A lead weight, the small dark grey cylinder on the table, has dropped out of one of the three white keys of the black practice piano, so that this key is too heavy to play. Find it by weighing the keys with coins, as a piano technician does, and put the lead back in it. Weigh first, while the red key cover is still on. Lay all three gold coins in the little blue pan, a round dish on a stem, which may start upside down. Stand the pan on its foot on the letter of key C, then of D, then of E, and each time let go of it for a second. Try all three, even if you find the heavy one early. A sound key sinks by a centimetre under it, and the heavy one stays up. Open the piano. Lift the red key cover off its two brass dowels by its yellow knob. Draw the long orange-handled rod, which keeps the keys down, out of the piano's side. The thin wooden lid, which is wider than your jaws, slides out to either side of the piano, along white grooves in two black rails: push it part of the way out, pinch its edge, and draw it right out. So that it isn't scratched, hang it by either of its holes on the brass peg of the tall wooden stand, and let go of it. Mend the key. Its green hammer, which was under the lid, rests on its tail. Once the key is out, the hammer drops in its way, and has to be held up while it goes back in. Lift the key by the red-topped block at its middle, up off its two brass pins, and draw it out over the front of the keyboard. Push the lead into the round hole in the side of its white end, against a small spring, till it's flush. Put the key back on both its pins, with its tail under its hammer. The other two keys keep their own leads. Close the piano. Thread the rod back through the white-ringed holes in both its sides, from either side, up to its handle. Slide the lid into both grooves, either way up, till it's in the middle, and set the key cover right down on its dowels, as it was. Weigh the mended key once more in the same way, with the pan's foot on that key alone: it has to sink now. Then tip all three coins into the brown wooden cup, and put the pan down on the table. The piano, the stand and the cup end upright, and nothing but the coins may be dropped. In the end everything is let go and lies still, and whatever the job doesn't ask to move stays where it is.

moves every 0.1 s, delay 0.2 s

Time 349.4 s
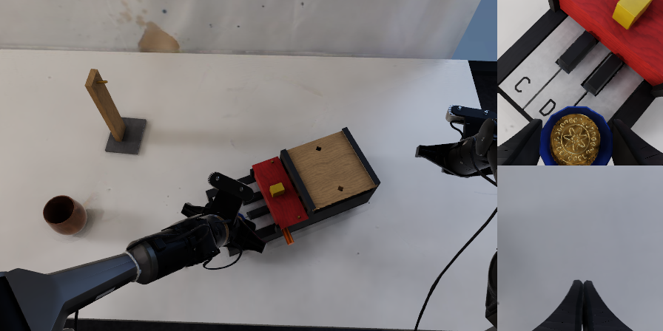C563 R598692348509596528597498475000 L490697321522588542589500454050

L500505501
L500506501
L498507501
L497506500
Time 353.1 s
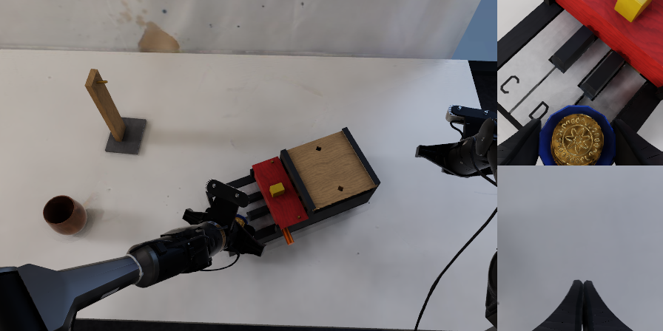C563 R598692348509596528597498475000 L490702321528585545589495454051

L500501500500500501495
L500501499500500500495
L500501499500500500506
hold
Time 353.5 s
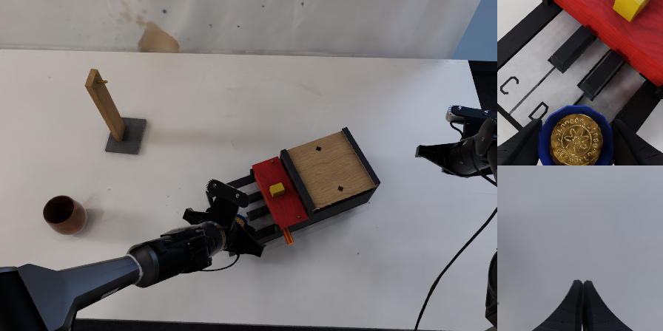C563 R598692348509596528597498475000 L490702321528585545588495453050

hold
hold
L493486502499497499500
L486472504499494497500
L473471507498489495500
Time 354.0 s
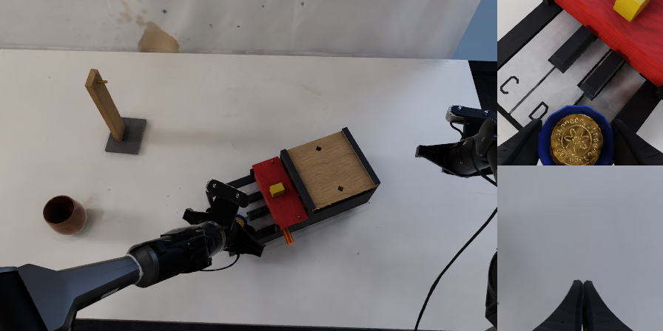C563 R598692348509596528597498475000 L490702321528585545589495454050

L464475511497484494500
L468484510498485494500
L464491508497485495500
L460494508497484495500
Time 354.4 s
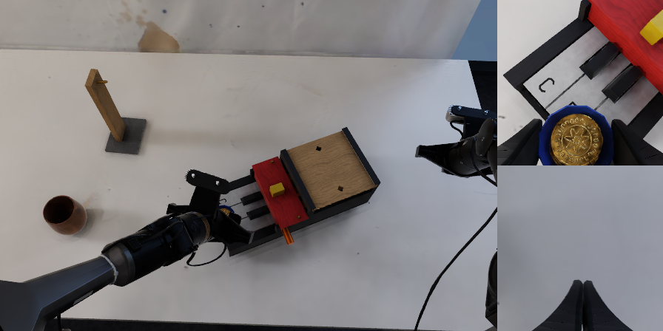C563 R598692348509596528597498475000 L483695324527584546593489465050

L465494507497486495500
L464495507498485494500
L462495507498484494500
L466495506499486495500
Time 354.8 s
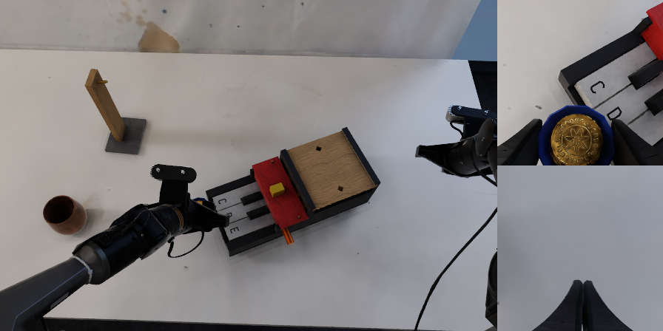C563 R598692348509596528597498475000 L471693327524585548597483482050

L466495507499485494500
L463495508500484494500
L468495507500486494500
L467494507500486494500
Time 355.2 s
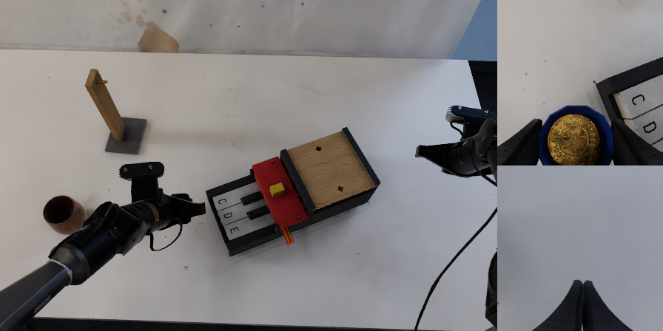C563 R598692348509596528597498475000 L459693329520585549597477501050

L464494508501484494500
L469494507501486495500
L467496506501486494500
L463495507501484494500
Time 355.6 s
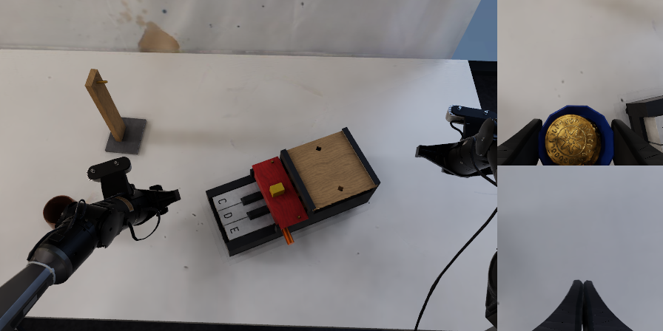C563 R598692348509596528597498475000 L447693331515585551594472519050

L468495506501486495500
L467495506501486495500
L464496505501485494500
L469496504501487495500
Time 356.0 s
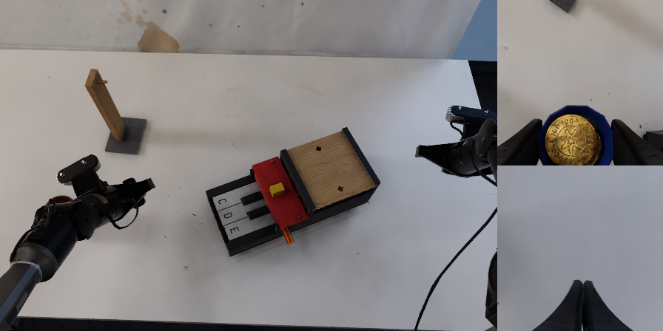C563 R598692348509596528597498475000 L435693333511584553588467535050

L468498504501486494500
L465500503500485493500
L469500503500487494500
L472501503500488494500
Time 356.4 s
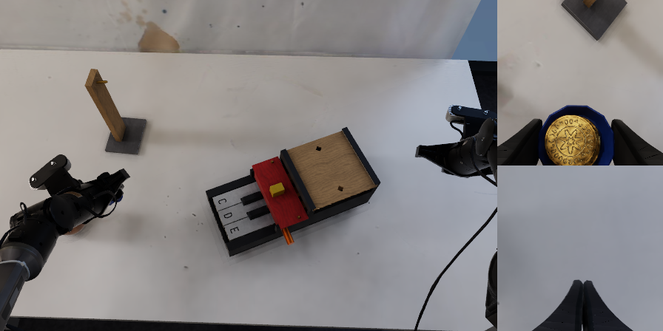C563 R598692348509596528597498475000 L424692335506583556578461549050

L474501504500489494500
L476500504500490495500
L480499504501492495500
L487498504501495497500
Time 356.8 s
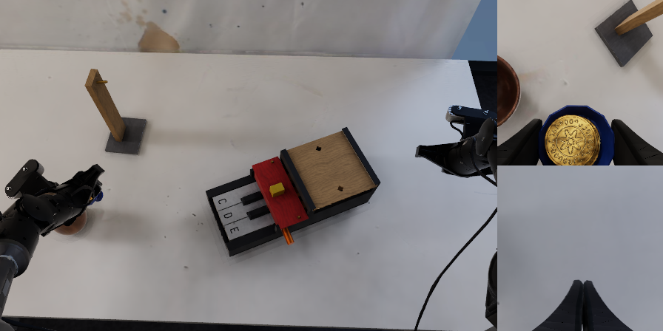C563 R598692348509596528597498475000 L413693335502583556567457561050

L490498504501496497500
L492499504500497497500
L491499504500497497500
L492499504501497497500
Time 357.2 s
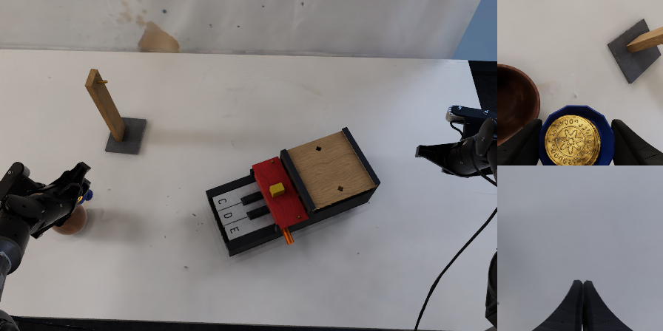C563 R598692348509596528597498475000 L408694336500582557561455565050

L493499504501497497500
L493499504501497497500
L494499504500498498500
L496497504
